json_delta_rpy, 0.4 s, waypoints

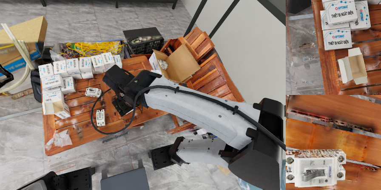R 249 -73 97, 31 -5 -95, 37 -91 17, 87. L 276 277 306, 48 -1 -88, 0 -100 1, 98. Camera 47 -5 583, 40 -24 -88, -24 -96 15

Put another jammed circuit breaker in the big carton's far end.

{"right": {"position": {"x": -0.2, "y": -4.8, "z": -32.8}, "rotation": {"roll": -2.6, "pitch": -0.7, "yaw": -1.5}, "grip": 0.90}, "left": {"position": {"x": 0.0, "y": 0.0, "z": 0.1}, "rotation": {"roll": 0.0, "pitch": -0.1, "yaw": 0.0}}}
